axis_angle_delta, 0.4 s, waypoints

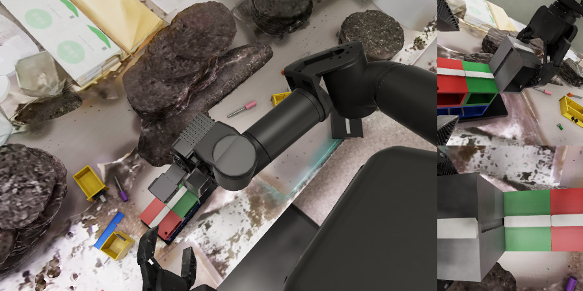R 356 -48 133, 0 -2 -100, 100 8 0, 88. L 286 110 166, 60 -64 -48, -71 -15 -69, 108. Camera 178 68 946, 22 -23 -95, -72 -69 0

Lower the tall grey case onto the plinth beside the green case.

right position: 0.0 0.1 0.5; rotation: -0.98 -0.17 0.06 3.7; gripper: 8.1
left position: 0.0 -0.1 0.0; rotation: 0.42 0.78 0.47 0.1; gripper: 10.8
